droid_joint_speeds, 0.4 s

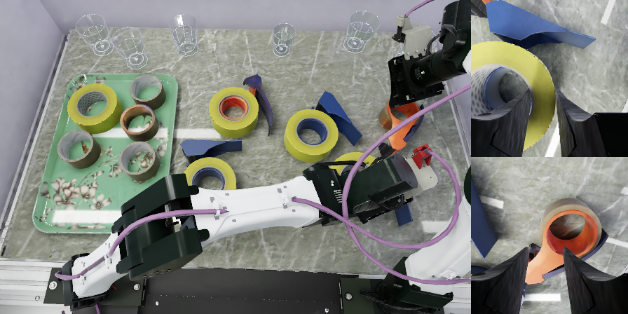R joints -10 113 94 -50 -11 -26, 427 -359 110, 37 13 -92, 32 -95 -1, 39. L joints -74 131 107 -15 -3 -3, 188 -272 95, 28 -71 -64, -93 -37 1, 28. Camera -1 2 731, 40 3 -92, 3 -100 -2

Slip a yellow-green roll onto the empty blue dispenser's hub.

[0.00, 0.00, 0.00, 0.00, 0.00, 0.00, 0.55, 0.01, 0.10, 0.16, -0.16, 0.01, 0.00, 0.90]
